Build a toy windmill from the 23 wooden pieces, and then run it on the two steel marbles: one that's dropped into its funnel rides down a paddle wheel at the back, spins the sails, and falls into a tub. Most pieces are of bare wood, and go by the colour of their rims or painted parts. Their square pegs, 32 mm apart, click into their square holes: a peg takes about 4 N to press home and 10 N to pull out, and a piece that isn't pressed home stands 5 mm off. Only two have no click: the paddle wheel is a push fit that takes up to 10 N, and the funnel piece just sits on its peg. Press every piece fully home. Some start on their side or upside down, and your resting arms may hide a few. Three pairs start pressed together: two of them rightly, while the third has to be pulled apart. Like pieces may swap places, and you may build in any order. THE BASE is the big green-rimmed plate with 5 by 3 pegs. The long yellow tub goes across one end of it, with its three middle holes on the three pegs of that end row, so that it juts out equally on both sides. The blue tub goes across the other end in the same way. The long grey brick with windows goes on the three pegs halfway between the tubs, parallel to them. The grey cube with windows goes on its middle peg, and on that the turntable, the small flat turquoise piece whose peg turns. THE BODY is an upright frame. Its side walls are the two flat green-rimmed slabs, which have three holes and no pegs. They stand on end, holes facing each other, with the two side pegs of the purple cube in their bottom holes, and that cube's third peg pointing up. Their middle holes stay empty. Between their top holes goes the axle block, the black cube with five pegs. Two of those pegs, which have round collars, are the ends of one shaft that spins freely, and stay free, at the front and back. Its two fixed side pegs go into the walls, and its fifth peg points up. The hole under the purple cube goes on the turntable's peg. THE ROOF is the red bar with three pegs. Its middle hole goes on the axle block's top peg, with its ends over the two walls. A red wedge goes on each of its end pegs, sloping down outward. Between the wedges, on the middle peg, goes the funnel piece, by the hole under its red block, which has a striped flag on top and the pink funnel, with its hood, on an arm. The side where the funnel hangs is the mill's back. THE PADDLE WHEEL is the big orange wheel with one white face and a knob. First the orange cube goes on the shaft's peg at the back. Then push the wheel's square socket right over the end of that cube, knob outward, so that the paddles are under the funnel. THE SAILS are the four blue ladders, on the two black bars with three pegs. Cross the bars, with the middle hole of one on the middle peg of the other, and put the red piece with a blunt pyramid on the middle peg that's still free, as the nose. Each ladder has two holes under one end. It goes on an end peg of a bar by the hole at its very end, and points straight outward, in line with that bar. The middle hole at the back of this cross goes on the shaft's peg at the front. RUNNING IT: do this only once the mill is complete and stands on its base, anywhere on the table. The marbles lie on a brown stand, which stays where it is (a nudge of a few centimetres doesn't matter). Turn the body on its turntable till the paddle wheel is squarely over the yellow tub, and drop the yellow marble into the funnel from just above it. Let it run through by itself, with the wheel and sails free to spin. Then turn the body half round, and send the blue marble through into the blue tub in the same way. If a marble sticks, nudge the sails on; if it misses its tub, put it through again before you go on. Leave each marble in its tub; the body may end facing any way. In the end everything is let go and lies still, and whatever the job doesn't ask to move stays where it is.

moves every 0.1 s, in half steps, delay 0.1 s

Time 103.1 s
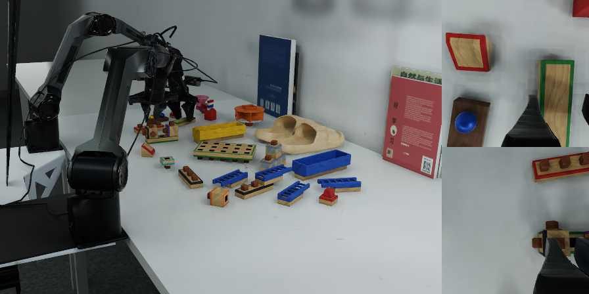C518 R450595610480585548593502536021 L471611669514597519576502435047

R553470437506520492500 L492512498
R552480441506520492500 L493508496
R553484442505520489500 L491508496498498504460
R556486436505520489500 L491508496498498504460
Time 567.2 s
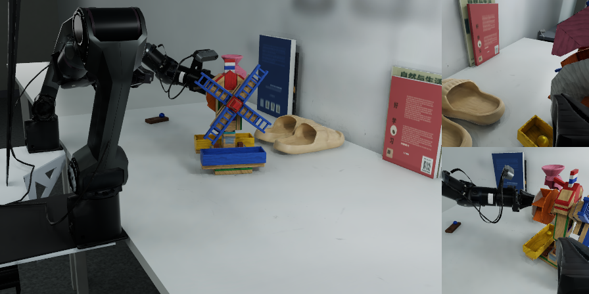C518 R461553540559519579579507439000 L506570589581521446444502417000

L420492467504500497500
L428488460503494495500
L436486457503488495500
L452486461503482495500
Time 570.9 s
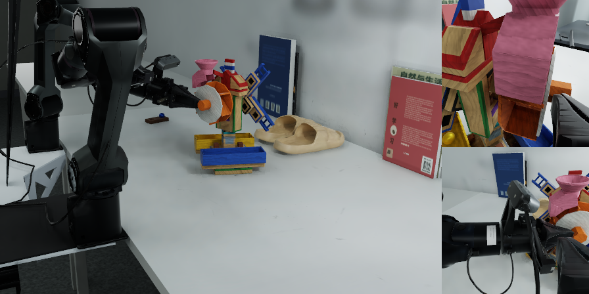C518 R461553540559519579579507439000 L488568550589521460458505409000

L483498507
L469494514
L445490526
L427482535
L446484527
R509506504501504498500 L473494547505492503500
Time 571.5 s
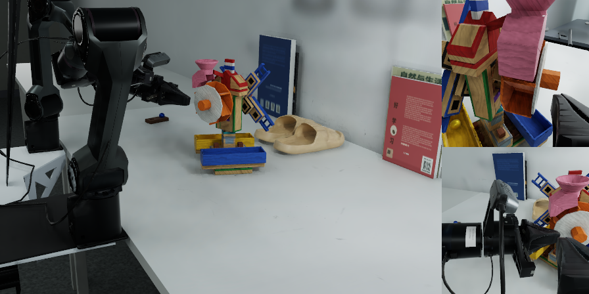C518 R461553540559519579579507439000 L479566554589522460458505409000

R518514509503506495500 L492502570513486509500
R520516510504508496500 L497508574515484510500
R529526510502508496500 L508514578519482512529
R535534511502510496500 L519516579521482512529
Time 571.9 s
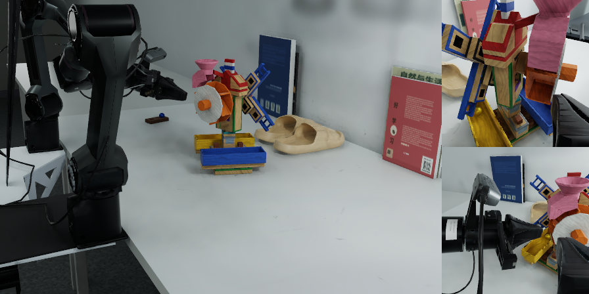C518 R464554542562516577577505437000 L479567564591528469465509407008

R539538511500510496500 L529514581522480515519
R544546510500510496500 L532508585520480514500
R550554511497510496500 L533506587520480514500
R553560510496508498500 L532510589519480516500
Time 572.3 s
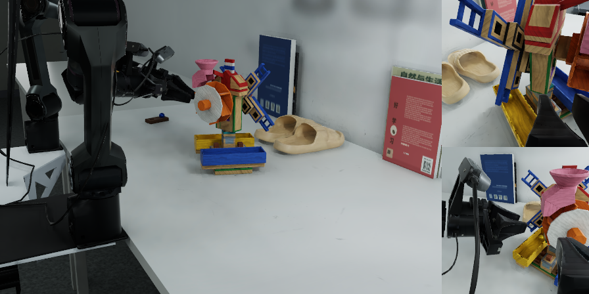C518 R470561545567514573574503433000 L485569577590539482474518405027

R538542505 L521510562514486512500
R529532505 L517514564513486515500
R529526505500504500500 L519514574512484517500
R534528508 L523514589514482520500
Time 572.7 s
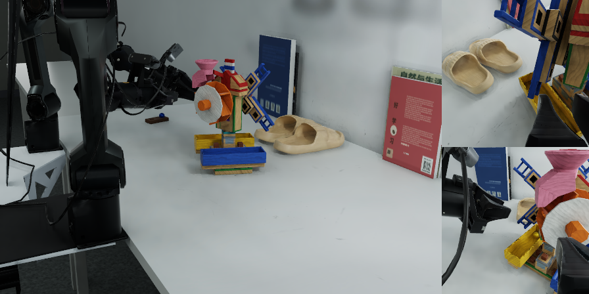C518 R476567547568515572573502431000 L489571588588547493480524405027

R525522503 L515512565511486514500
R519516503 L508514566513488515500
R517512502 L507516577514488518500
R518510504497502501500 L509516591512484521500
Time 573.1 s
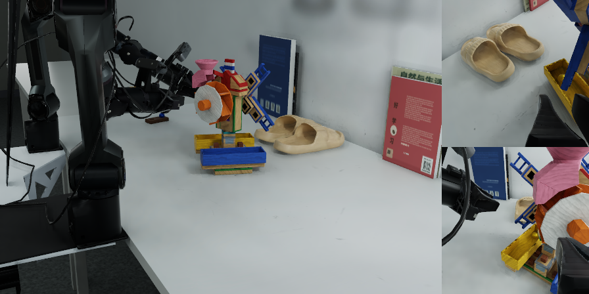C518 R479569548568515572572502431000 L491573599584555503484529406027

R514506503 L505512567507488517500
R509504500 L498512568507488517500
R508500497 L495514578508488520500
R506498496 L493516590506486523500
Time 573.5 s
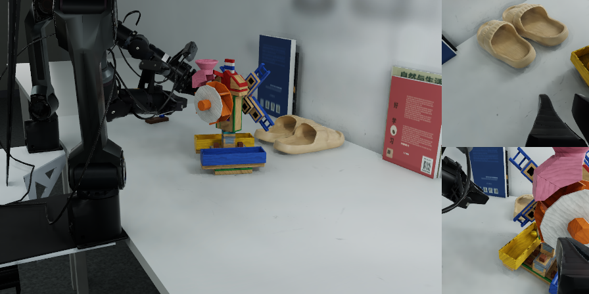C518 R480570549568516572572501431000 L492575611577563511487532406027

R506498496 L494514566505490518500
R506498496 L488516565505490518500
R504498496 L483516574504488520500
R504498497 L481518589504486524500
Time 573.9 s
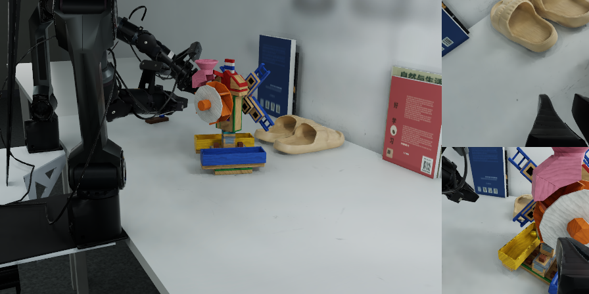C518 R480570549568516571572501431000 L491578622569570517489533406027

L483514565505490518500
L477516565502492519500
L474518572501492521500
L468520587501492525500
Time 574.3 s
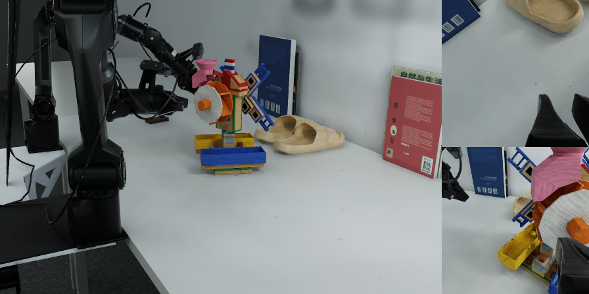C518 R481570549568516571572501431000 L488580633560577521489534407027

L474514563500492518500
L469516558497492519500
L464518565497492521500
L456522576497492525500
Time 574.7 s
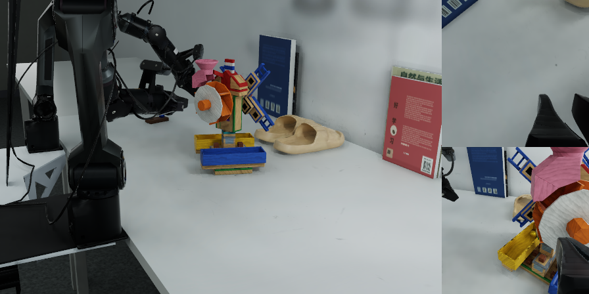C518 R481570549568516571572501431000 L484583644550583523489533406027

L465516557496494518500
L463518553494494517500
L456520558491494518500
L447522567491494522500
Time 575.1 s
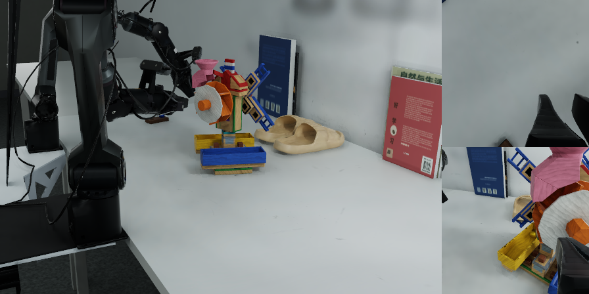C518 R481570549568516571572501431000 L478586654540589522489529405027

L457516550494496517500
L455518547490496515500
L448518552488496516500
L439522561486496520500
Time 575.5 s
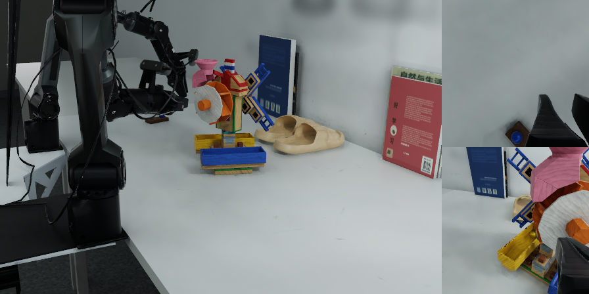C518 R481570549568516571572501430000 L471589663531593519488524404027

L452518543490496515500
L447518539488498514500
L443518539485498513500
L439518543484498514500
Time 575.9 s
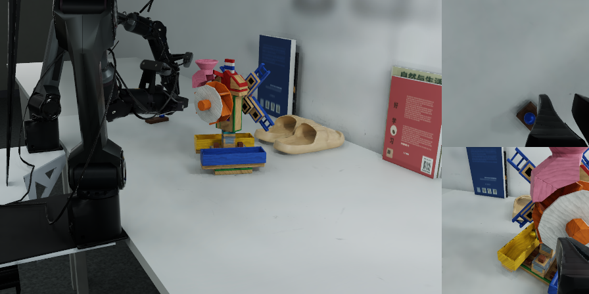C518 R481570549569516571572501430000 L463592670523596513487517402027

L447516536485498513500
L456518525487498509500
L463518517488500507500
L466518515488500505500
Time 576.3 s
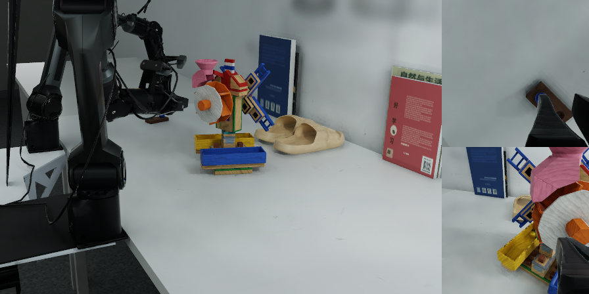C518 R481570549569516571572501430000 L455595676518598507487509401027

L471516513490498506500
L476512508491498505500
L482508505494498504500
L486510502
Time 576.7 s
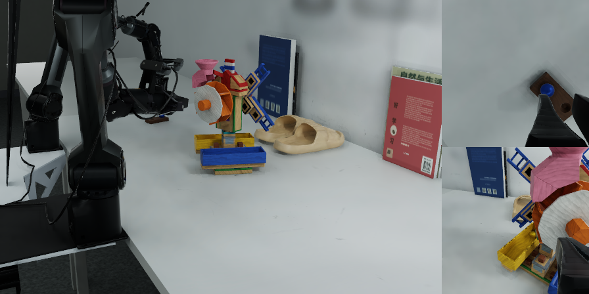C518 R481570549569516571572501430000 L452597677515599503486506401027

L489514499
L491518500495498502500
L488522496494498504500
L490518497495498502500
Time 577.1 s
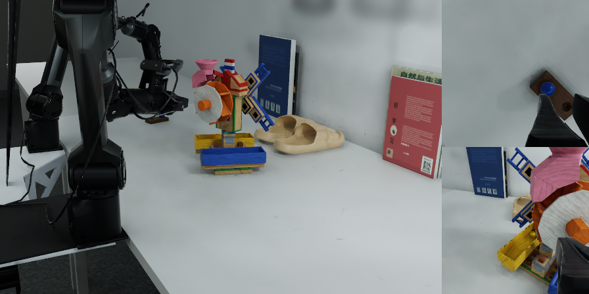C518 R481570549569516571572501430000 L452598677515599502486505401027

L490512497
L490508497
L489508499
L491506500
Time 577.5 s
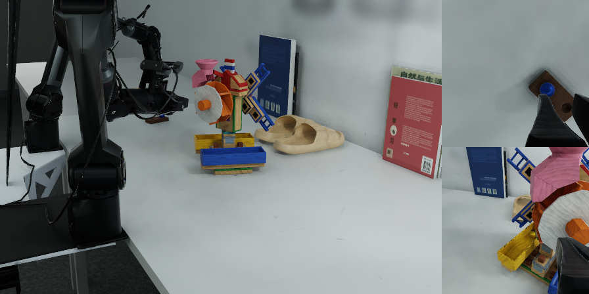C518 R481570549569516571572501430000 L452599677514599501486504401027

L491506500
L493506501
L496504500
hold
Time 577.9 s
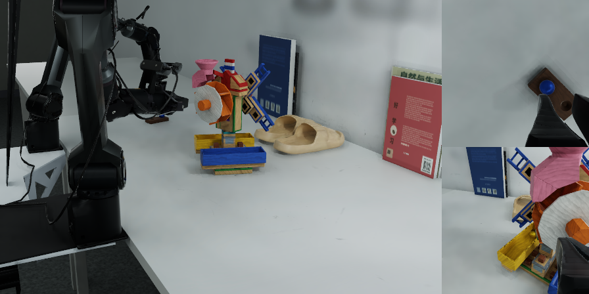C518 R481570549569516571572501430000 L451600677514599500487502401027

hold
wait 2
R513504511
R526506524500502500500
R541508520
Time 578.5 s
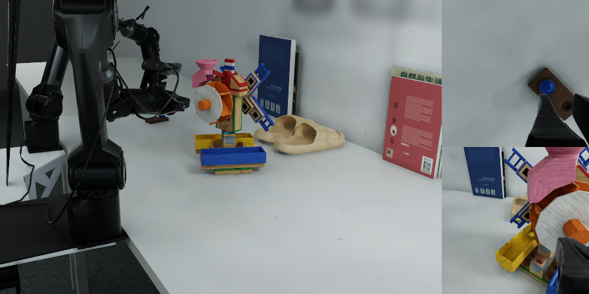C518 R483570549570515569570502429000 L451600677514599500487502401027

R549512513
R551512492
R547514476497494501500
R540520473495494502500
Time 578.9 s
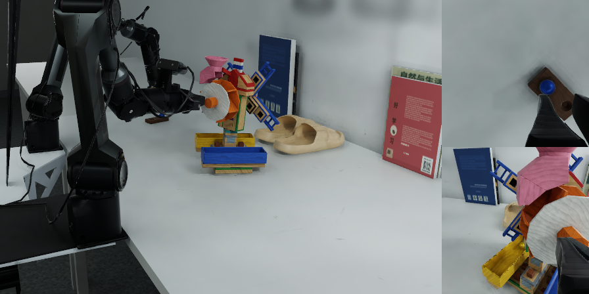C518 R493569548571513569569503428000 L451600677514599500487502401027

R534518477495494502500
R529512487495494502500
R524512492495494502500
R519512498495492502500
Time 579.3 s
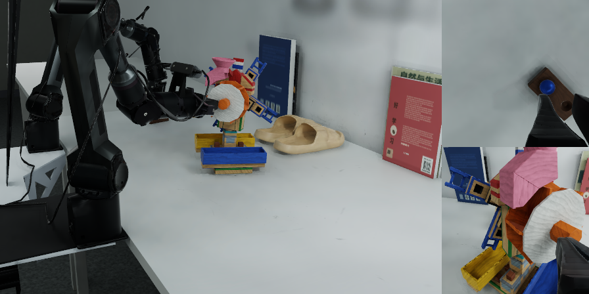C518 R500570543572513568569503427000 L451600677514599500487502401027

R515510501495492502500
R508510502495494502500
R507510504496496503500
R509508504
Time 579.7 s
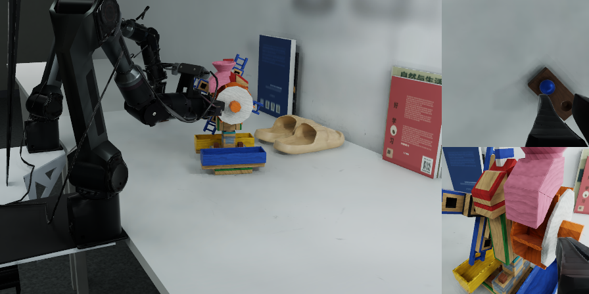C518 R503571542570514569570502429000 L451600677514599500487502401027

R509506504
R508506506
R510508507496496500500
R512508508496496500500
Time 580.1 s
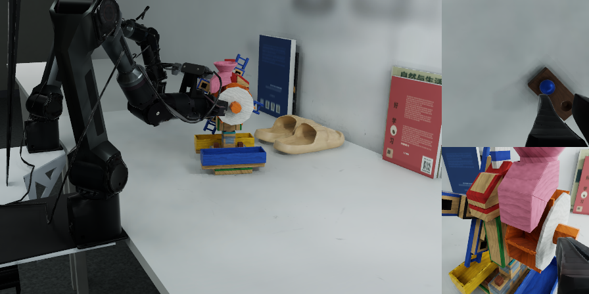C518 R505570542571514569570503428000 L451600677514599500487502401027

R512510508496496500500
R506510510496496503500
R502510510
R498510508
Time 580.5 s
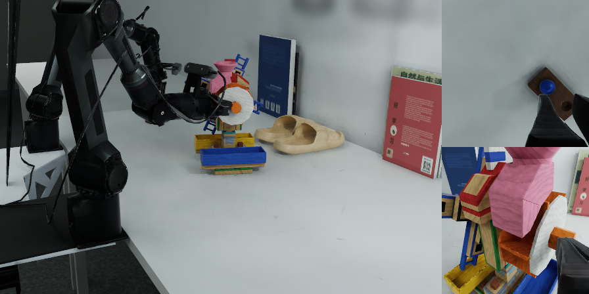C518 R507570542570514570570503429000 L451600677514599500487502401027

R498510508
R498510508
R497508505
R498506504
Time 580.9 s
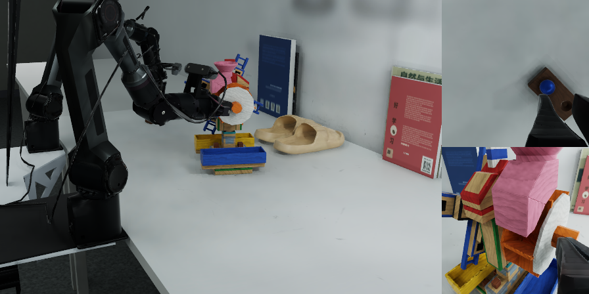C518 R507571542570515570571503429000 L451600677514599500487502401027

hold
hold
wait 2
R489498490 L504518500
R480496481 L508538502
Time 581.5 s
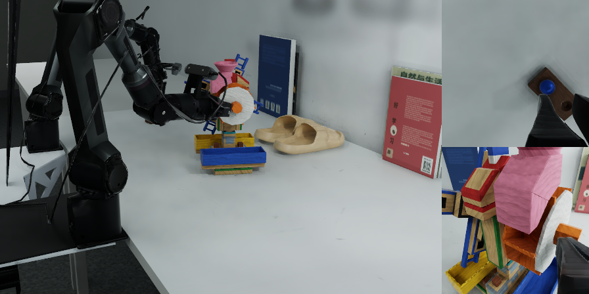C518 R506571543569516570571502430000 L451601677514599501487502401027

R476480468498502499500 L511550501
R476466459498506499500 L512554499
R476458459498506499500 L510546498
R476460463497506501500 L509534495
